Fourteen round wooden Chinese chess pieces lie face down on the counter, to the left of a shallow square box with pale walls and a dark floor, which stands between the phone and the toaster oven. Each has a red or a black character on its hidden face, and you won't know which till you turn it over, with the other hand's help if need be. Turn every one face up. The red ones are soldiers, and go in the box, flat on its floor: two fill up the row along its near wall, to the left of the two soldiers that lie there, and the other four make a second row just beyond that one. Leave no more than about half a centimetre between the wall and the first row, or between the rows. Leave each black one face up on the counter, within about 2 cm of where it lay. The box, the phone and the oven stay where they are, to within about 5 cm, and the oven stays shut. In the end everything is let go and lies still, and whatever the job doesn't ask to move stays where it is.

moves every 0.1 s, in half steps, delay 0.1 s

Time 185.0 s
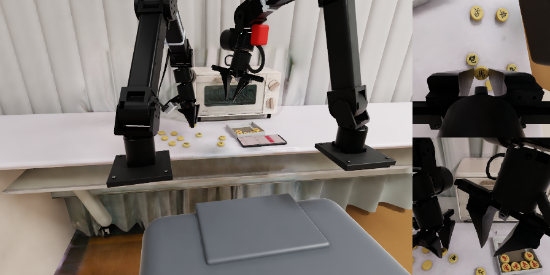C523 R521551441473595484410481538022 L489579453516596479486481403025

L468544539531480526500
L485530529519490513500
L491518518510496508500
L493506514506498507500
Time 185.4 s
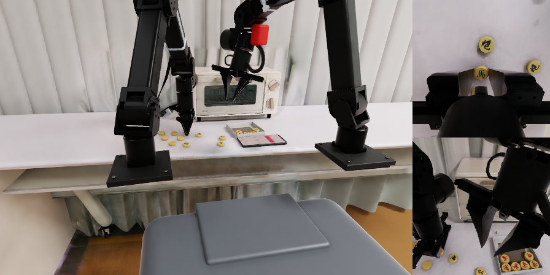C523 R521551441473595484410481538022 L484586457504600495499495400025

L492502510504500506500
L494500511504500506500
L494498511505500504500
L492498510505500504500
L492498510505500504500
L495498509505500504500
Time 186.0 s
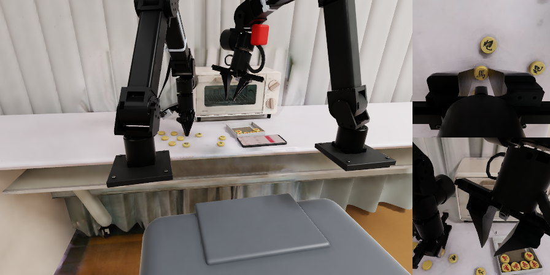C523 R521551441474595484409481538022 L484587458503600496499496400025

L496498505
hold
hold
hold
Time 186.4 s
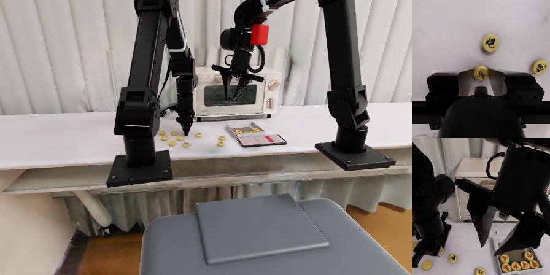C523 R521551441474595484409481538022 L483587459501600497499497400025

hold
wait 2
L500500500500500500515
L500500500500500500515
L500500500500500500510
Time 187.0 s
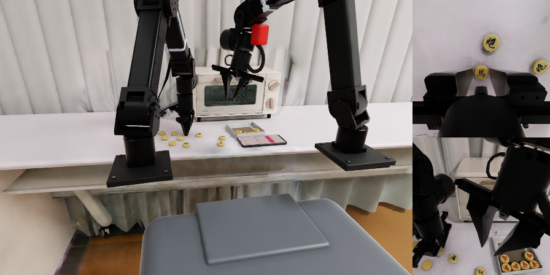C523 R521551441474595484410481538022 L483587459501600498499498400033

hold
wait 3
L500494500
L500488500
L498474495
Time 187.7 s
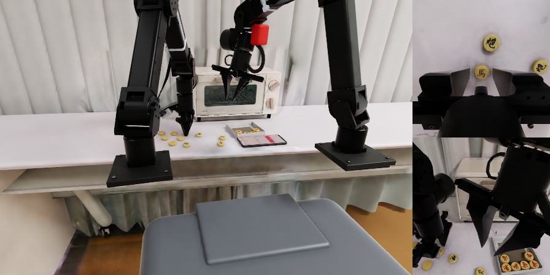C523 R521551441474595484410481538022 L483586459501600498499498400039

L496462488
L486472463
L475490440
L476510444
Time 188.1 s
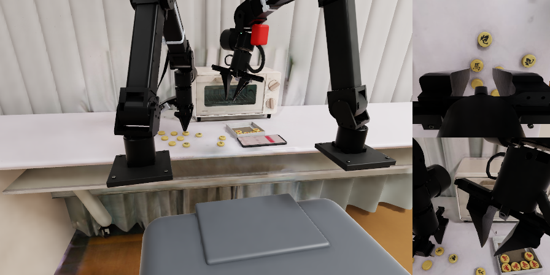C523 R521551441474595484410481538022 L482581455501600498500498400039

L482518463
L493514485
L499506497
L501500503
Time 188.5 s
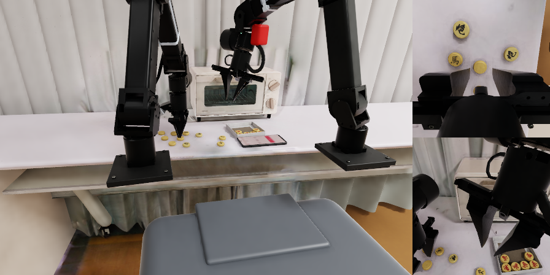C523 R521551441474595484410481538022 L478583447501600497500497400039

hold
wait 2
L502508501
L502518501
L500524500
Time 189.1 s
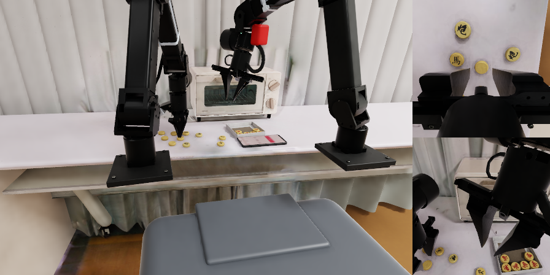C523 R521551441474595484410481538022 L478584448501600498500498400039

L500526500
L502516501498500499482
L500508500500500500482
L501502498500500500489
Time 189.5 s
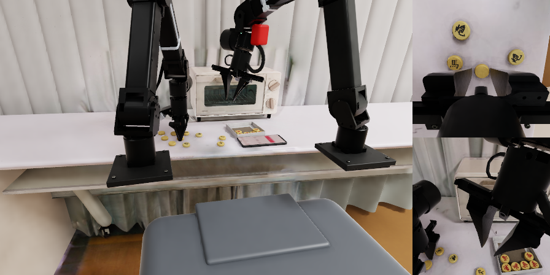C523 R521551441474595484410481538022 L479587448501600498500498400029

hold
hold
hold
L500496500498500499506
L500488500
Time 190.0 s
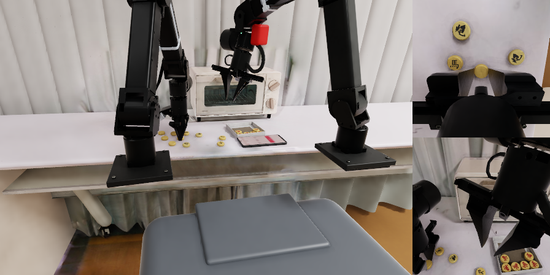C523 R521551441474595484410481538022 L479587448501600498500498400025

L505466498495504496490
L510446495492506493490
L536442490474518471490
L556448482457530454490
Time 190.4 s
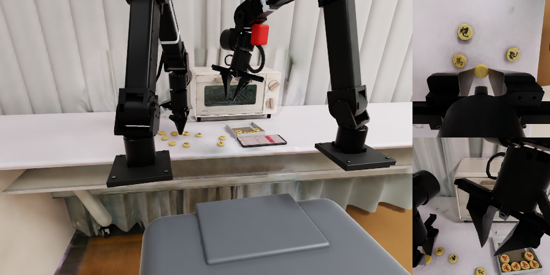C523 R521551441474595484410481538022 L480580449505600495496495400025

L581454470443534428490
L598454459436536413490
L607448458441522399490
L609442459447508395490
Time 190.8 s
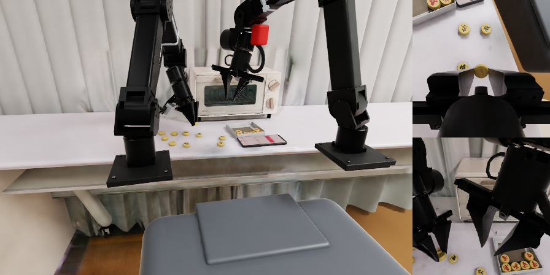C523 R521551441474595484410481538022 L495573447542582461469472409025

L606438467458488399490
L601438475464474406490
L581448487477470430490
L564458494485470450490
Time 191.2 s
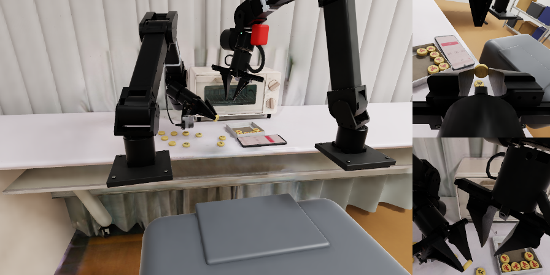C523 R521551441474595484410481538022 L514565441580533450457473414025

L536472501491480473490
L518482504492488486490
L507490505494494493490
L503492503495494496490
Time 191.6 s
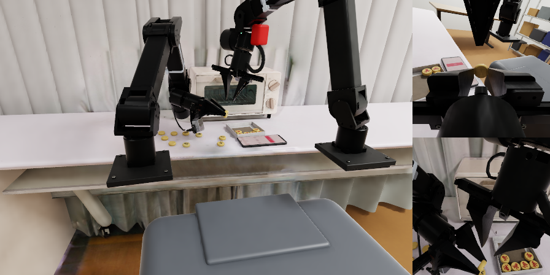C523 R521551441474595484410481538022 L520561440588518457461477411025

L504492501494496498490
L503492503494496498490
L503492503
L502496501
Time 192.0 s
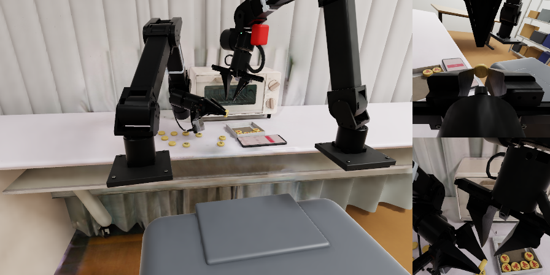C523 R521551441474595484410481538022 L520561440589517458462476411025

hold
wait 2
R498508499
R494518498
R489542494
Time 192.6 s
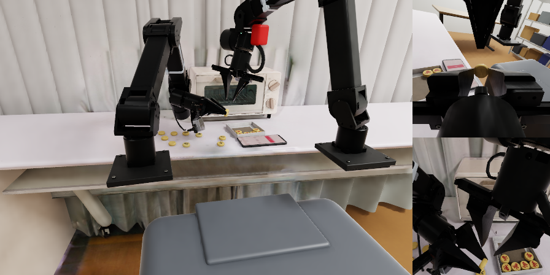C523 R521551441473595484410481538022 L520560440589516458462476411025

R483562489
R486556491 L500500500500500500507
R489536494
R494518498
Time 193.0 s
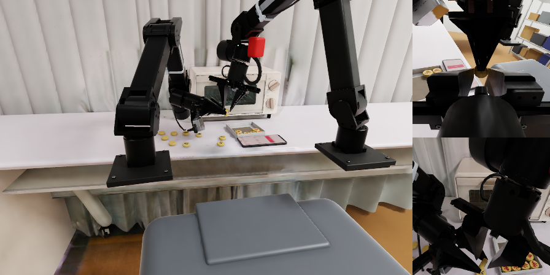C523 R519559440473595484409481538022 L520560440589516458462476411025

R499512497
R501508498498500499484
R501508496498500499484
R501506496498500499493
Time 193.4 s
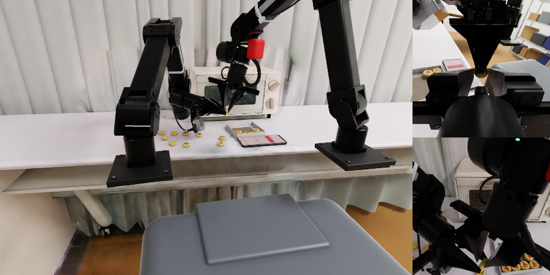C523 R518560440473595485409481538011 L520560440589516458463476411025

R497506497
R499504497
R499504497
R499504497500496500500 L500498500500500500519
R499502497502492501500 L502498501500500500519
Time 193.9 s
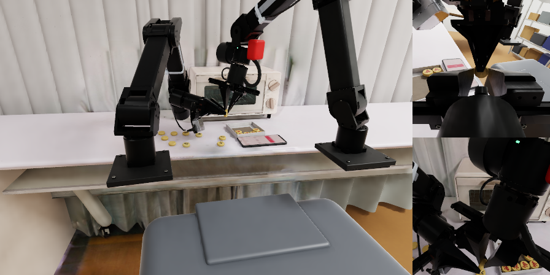C523 R518561439474595484409481538008 L520561440589516458462475411028

R501500498512456507500 L500498500500500500512
R503498499521420512500
R504498501530390517500
R504496501535374519500
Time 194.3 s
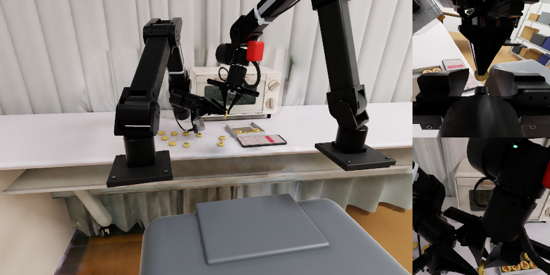C523 R518562439474595484404474506008 L520561440589516458462475411043

R504496501537368520500
R504498501537364520500
R504498501537364520500 L500502500
R503496503537364520500
